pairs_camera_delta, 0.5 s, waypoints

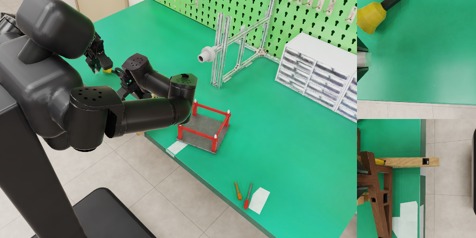R -137 -63 1382, 18 54 82, -71 -51 49, 14. L -428 -255 1627, -17 52 83, -77 46 -45, 20. Camera 1057, 1 -69 -72

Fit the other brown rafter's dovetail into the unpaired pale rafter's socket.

R: position x=-2 y=+11 z=+11 rotation rx=-0.2 ry=-0.2 rz=+0.3 grip=-14 | L: position x=+0 y=+0 z=+0 rotation rx=+0.1 ry=+0.0 rz=+0.0 grip=-20
